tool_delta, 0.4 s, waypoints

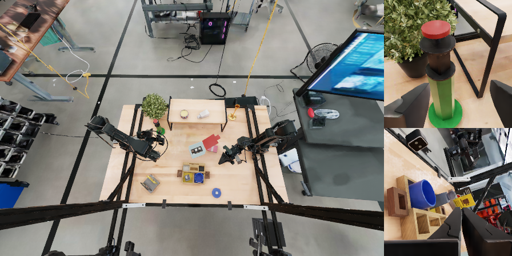R 172 909 179, -79 13 -60, -32 -92 24, 0. L -244 880 383, 26 41 88, 96 2 -29, 49. Camera 1037, 0 91 42, 100 0 0

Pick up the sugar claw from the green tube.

R500500500500500500500 L508480500499508499501
